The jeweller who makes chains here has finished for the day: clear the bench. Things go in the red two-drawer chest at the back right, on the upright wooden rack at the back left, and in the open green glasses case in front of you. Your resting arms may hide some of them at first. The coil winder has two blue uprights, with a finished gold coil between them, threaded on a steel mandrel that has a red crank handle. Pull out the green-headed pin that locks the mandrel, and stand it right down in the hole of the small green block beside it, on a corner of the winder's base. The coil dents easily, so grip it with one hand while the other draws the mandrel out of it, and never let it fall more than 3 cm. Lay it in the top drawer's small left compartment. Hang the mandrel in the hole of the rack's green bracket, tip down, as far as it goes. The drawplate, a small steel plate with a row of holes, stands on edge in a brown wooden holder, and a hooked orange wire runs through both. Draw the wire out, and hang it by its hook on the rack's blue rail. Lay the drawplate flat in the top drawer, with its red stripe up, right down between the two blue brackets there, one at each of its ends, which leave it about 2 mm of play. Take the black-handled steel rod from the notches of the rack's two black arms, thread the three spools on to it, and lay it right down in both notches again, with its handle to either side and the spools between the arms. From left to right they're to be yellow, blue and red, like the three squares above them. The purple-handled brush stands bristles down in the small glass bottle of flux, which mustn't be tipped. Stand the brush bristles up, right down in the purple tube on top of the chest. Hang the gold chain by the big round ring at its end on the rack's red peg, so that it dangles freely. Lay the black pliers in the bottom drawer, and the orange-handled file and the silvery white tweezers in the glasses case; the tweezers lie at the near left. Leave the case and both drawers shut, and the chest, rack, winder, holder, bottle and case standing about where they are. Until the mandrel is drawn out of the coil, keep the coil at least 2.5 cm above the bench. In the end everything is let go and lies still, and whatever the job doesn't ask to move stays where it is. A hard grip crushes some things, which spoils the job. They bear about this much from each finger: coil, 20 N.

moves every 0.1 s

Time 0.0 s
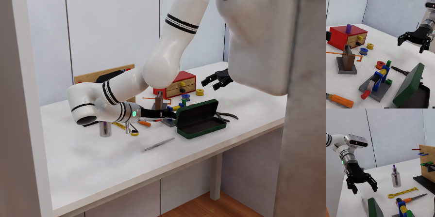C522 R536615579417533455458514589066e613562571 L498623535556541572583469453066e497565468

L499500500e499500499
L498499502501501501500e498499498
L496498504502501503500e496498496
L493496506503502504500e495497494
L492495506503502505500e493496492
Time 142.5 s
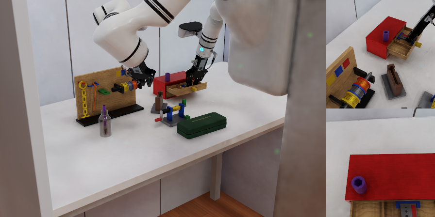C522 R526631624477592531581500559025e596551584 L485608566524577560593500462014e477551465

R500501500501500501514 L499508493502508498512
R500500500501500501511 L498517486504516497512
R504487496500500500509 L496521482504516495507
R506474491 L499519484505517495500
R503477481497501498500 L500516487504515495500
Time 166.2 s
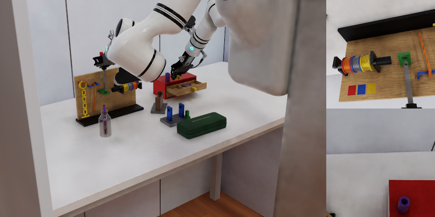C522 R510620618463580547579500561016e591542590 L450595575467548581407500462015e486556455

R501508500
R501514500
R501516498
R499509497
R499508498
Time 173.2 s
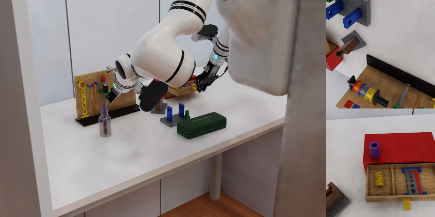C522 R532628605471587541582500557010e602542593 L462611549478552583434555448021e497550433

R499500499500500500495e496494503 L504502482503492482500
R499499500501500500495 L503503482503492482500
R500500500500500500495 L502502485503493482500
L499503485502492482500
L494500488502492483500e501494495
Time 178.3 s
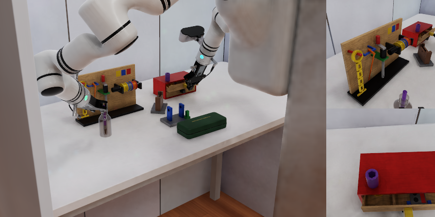C522 R523632620472587541582500557000e593536594 L451616533517557580598501479021e473538444

R493499505e499503498
R494500504
R495500504
R494500505
R494500505
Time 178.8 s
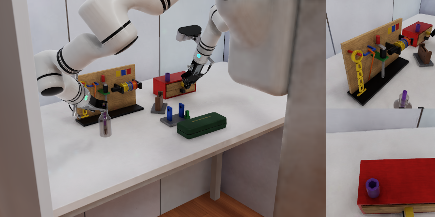C522 R520632623472587541582500557000e592537594 L451616533517557580598501479021e473538444

R496499502
R498499500
R498499499
R498499499
R498499499
R498499500
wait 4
L503499514
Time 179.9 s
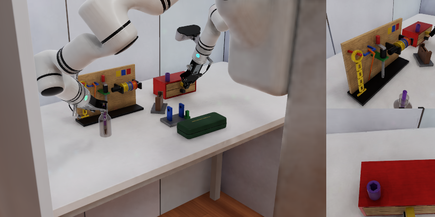C522 R520632623472587541582500557000e591537594 L451616533517558580598500479021e473538444

L505498528
L507502530
L505509524
L504509515
L502505509
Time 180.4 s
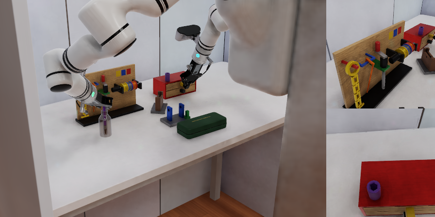C522 R520632623471587541582500557000e591537594 L453618545517557580598500478021e472540449

L500503504500500500487
L500503502500500500487
L500501502500500500484
L500500501500500500492
L500500500499500500494
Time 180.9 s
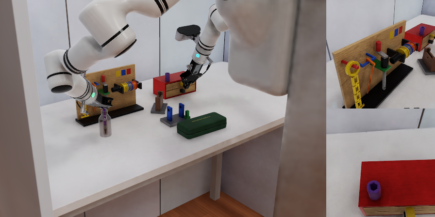C522 R520632623471587541582500557000e592536594 L453618546517557580598500479007e472541450

L500501499499500500494
L500500499500500500494
R512489489501498501520 L498490501
R523478478501496501520 L497480502
R537484483503491500515 L497475501
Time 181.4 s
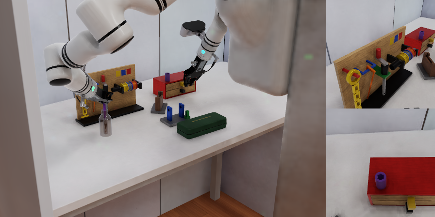C522 R523626617466585540578502563018e598535596 L453613547518557580598500478007e471538449

R542491496505488500500 L497476498
R535497500503491500500 L498483497
R532496499503490501500 L498483497
R536494495504486502500 L499479498
R534498497503491500500e544496497 L499483499
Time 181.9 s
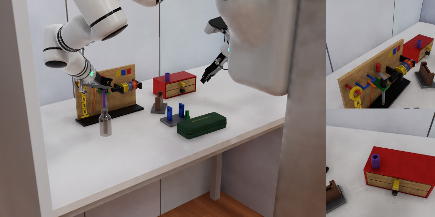C522 R536622614455581537563499577019e618531600 L454604546518557580598499478007e469531444

R527496498504490500500e540499492 L498481499
R522493491505486502500 L499475499
R520494489506485503500 L500471500500499499494
R514494489508484503500 L501472501500498498494
R508494487508484503500e545521464 L511486510503494492494
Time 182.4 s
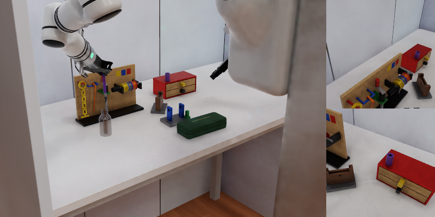C522 R544616611441573534537487592019e640532592 L454592548518556581598497481007e468523441

R508496484505488504500 L520498518505491487494
R505496482505487504500 L528506521505490483494
R503493484507486504500 L528505522505490482494
R503493485508486505500 L528505522505490482494
R503494486508487505500 L528506522506491482494
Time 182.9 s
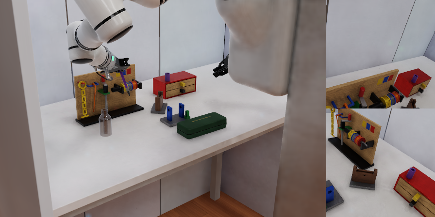C522 R544612604427563526512474596019e653536579 L467593558517544588595470496007e472533441

R501494485508488505500 L528505522506492482494
R497492485509487505500 L528506522505492481494
R487492484509487506500 L528505522505492481494
R479492484510488506500 L528505522506493481494
R471491483509489506500 L525505520505494482494
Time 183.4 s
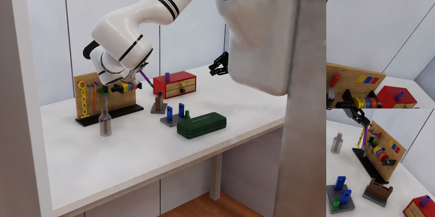C522 R538607597416551519493455589019e655540573 L480596569517530594581442504007e480547445

R468492483509490506500 L524504519505494483494
R473494486507493505500 L518502515504496487494
R473495486506493505500 L518504514504496487494
R470494485507491505500 L519504516504496486494
R473494486506492504500 L519501514504497487494
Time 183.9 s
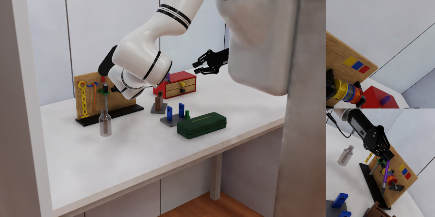C522 R523603591410541512484440579019e648547574 L490598576516520597565424504007e489557450

R486497491502497502500 L518501514504497487494
R497501496 L517503514504497486494
R501502498 L516502514504498488494
R501502499 L509499509502499493494
R501502499 L508498508502499494494
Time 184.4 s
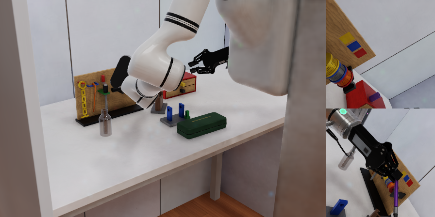C522 R521603590409539511483439577019e646548574 L497600582516512598550414503007e496562456

R501502499 L508500507502498493494
L509500507502499494494
L506499506502499495494
L503500505502499496494
L504499505502499496494
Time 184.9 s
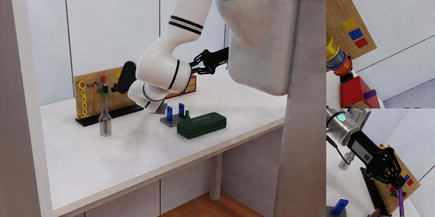C522 R521603590409540511483440578019e646548574 L500601584515508598542409501007e500564459

L504498505501499496494
L504499504501499497494
L504500504501499497494
L502499503
L500498502
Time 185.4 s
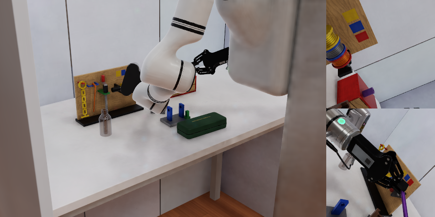C522 R521603590409540511483440578019e645549574 L502601586514507599539408501007e502566461

hold
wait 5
R491500499500499501500
R483501498
R481499496500498501500
R488498497
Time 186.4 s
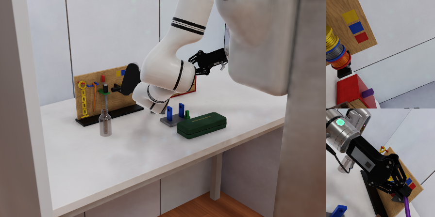C522 R516603589408539510483440578020e642550575 L502601586514506599538408500007e502566461

R492501500
R492503501
R491503500
R491502500
R493501501
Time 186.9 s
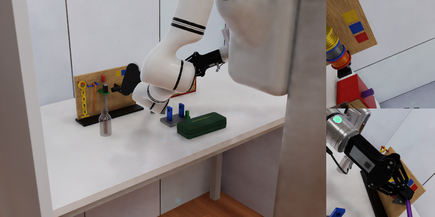C522 R512605589409539510482440578020e638552576 L502601586514506599538408501007e502566461

R494501501
R494502501
R494501501500500501489
R495500500500500501489
R497499501501500500484
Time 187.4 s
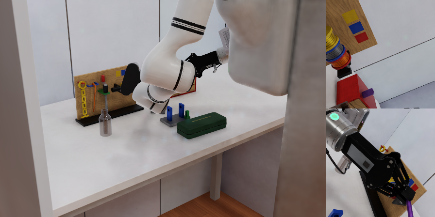C522 R510606590408539510483440578009e636553576 L502601586514507599538408501007e502566461

R499499500501500500490
R499499499501500500493
R499499499500499500493
R499499499500499500493
hold
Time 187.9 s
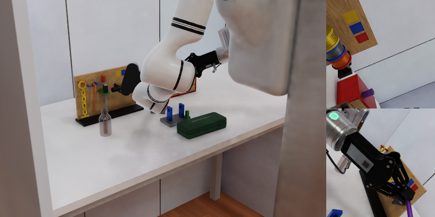C522 R510606590409539510483440578007e636553577 L502601586514507599538408501007e502566461

hold
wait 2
L501500500500501500514
L500500500500501500513
L500500500500500500510
R501500502 L499503499
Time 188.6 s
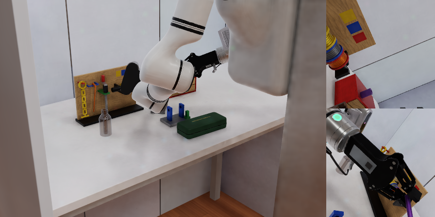C522 R510606589408539509482439578007e636553577 L502600586515506599538408500018e501565461

R501500502 L499502499
hold
hold
L497500485499501500500
L494499470497501500500
L492502470496501501500
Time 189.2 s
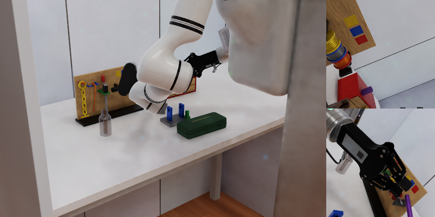C522 R510606589408539510482439578007e636553577 L501599580516508598538407501018e498562456

R499500505507498499493 L486504481491504500500
R498499509515495497493 L481504489485508499500
R497499511518494496493 L475501493484509502500
R496498511518494496494 L474501493484510502500
R496497511518494496493 L474501494483510501500
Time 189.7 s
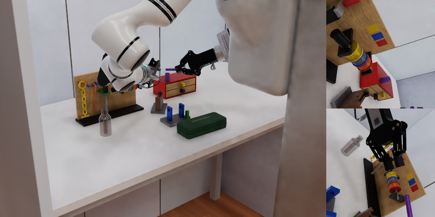C522 R509605594410542512472423557007e634552579 L492601574529532590536409521018e477548454

R497497511518494496493 L473500495484510502500
R497498511517494496493 L481498498491506503500
R497498510517493496493 L492497500498502503500
R496498511518493495493
R497499512518494495493
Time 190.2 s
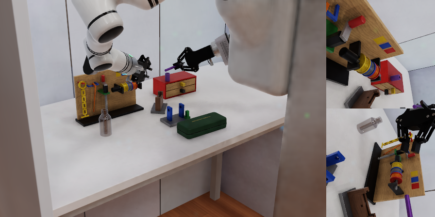C522 R508604599412545516460412526007e632549583 L486601574534542584540412528018e466536460

R497499510517493495493e495499503
R497498510517493495493
R496498510515494495493
R496498510517493495493
R497499510517492495493
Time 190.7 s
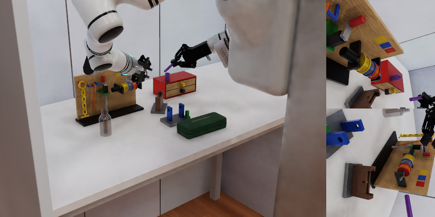C522 R506603605414547519451413493007e629547586 L486601573534542584540412528018e466536460

R498500511517492494493
R498499512518492494493e494498504
R497498511518492494493e495501501
R497500509514494495493
R496499509515493494493
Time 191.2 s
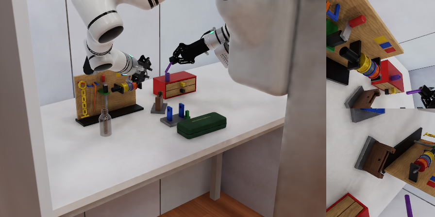C522 R505602610416550522445426460007e626545589 L486601573534542584540412528018e466536460

R497499510517492494493
R497498511517492494493
R497499511517492493493
R497498511517491493493e493497504
R497498512517491493493e494499502
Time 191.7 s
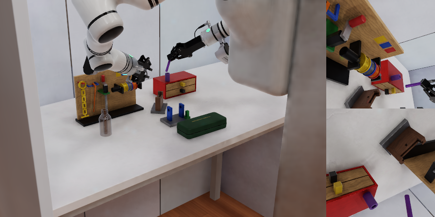C522 R504601616419553526446451432007e622541594 L486601573534542584540412528018e466536460

R497500510513494494493
R496499509515492493493
R497499510516491493493
R497498512517491493493e493494505
R497498511516491493493e493496503
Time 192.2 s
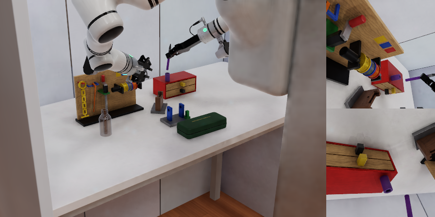C522 R502601621422556529453479414007e618537596 L486601573534542584540412528018e466536460

R497499510514492493493
R496499510515491493493
R498503508511495495493
R499505504505498498493e499510495
R499508499e501513493
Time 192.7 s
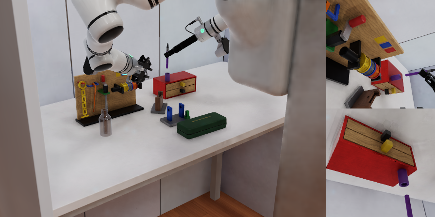C522 R501602625424557532461499408007e615536597 L486601573534542584540412528018e466536460

R500509499499500500493
R499507499
R500506500501499499493
R500507500
R500505499501499499493e501511493
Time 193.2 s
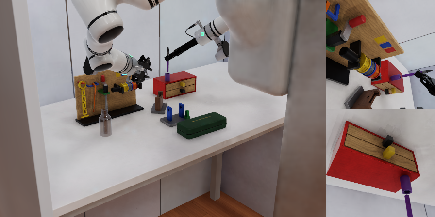C522 R501604626424557532462501407007e615538596 L486601573534542584540412528018e466536460

R499502498e502510493
R500503497
R500502498
hold
hold
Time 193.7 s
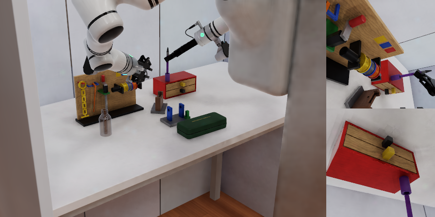C522 R501605625424557531462500408007e615541595 L486601573534542584540412528018e466536460

hold
R500501500
R500502500
R500504500
R500504500
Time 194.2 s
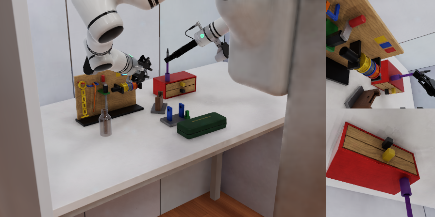C522 R501606625424557531462500407007e615542594 L486601573534542584540412528018e466536460

R500504500
R500504500
R500508500e500511492
R500510500e499513491
R501512499
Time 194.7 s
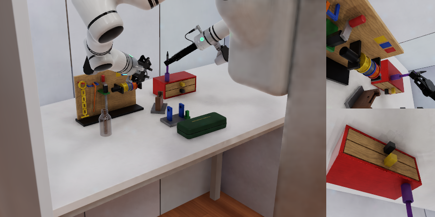C522 R501609625424557531462500407007e615545592 L486601573534542584540412528018e466536460

R500507499
R500505500
R500506500
R500507500
R500507499
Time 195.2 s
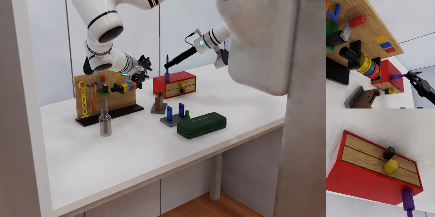C522 R501612625424557531462500408007e614546590 L486601573534542584540412528018e466536460

R500507499
R500504499
R501502499e501505496
Re501504496
hold
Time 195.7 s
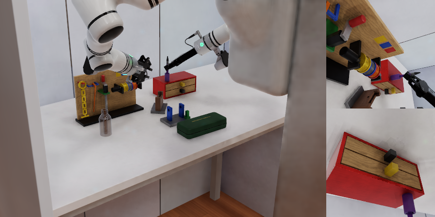C522 R501613625424557531462501407007e614548589 L486601573534542584540412528018e466536460

hold
R500501499500500499517
R500501500500500499517
R500501500500500500514
hold
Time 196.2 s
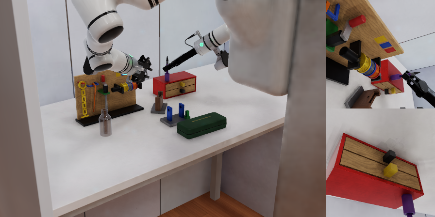C522 R501614625424558531462500407023e615548589 L486601573534542584540412528018e466536460

hold
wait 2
R514487495
R528475490
R532463493
R530457498
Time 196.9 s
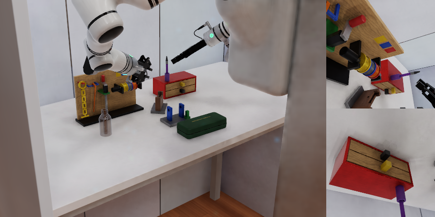C522 R510602621424557531463500407023e625545590 L486601573534542584540412528018e466536460

R516470500e519489503
R508492503e507499498
R503503500
hold
hold
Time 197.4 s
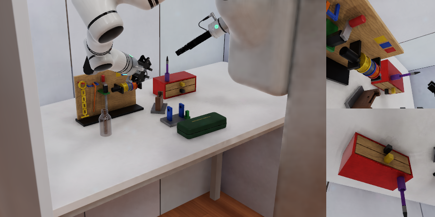C522 R513597621424557531462501407023e629543590 L486601573534542584540412528018e466536460

hold
hold
hold
hold
hold
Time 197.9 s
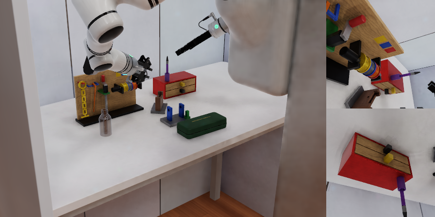C522 R513597621424557531462500407023e629543590 L486601573534542584540412528018e466536460

hold
hold
hold
hold
hold
